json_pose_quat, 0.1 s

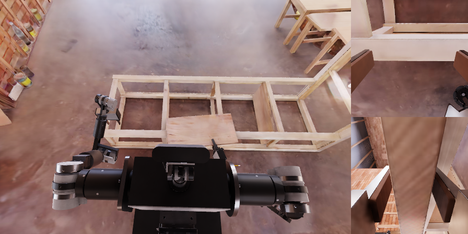R 391 -246 319, 94 34 0, 0 0 -100, 32. L 477 477 409, -4 0 -100, 1 -100 0, 74. Camera -108 8 1582, 48 2 -87, 3 -100 0
{"right": {"position": [0.391, -0.246, 0.319], "rotation": [0.579, -0.576, 0.407, -0.408], "gripper": 0.032}, "left": {"position": [0.477, 0.477, 0.409], "rotation": [0.002, 1.000, 0.006, -0.019], "gripper": 0.074}}

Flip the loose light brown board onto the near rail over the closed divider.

{"right": {"position": [0.396, -0.245, 0.319], "gripper": 0.031}}
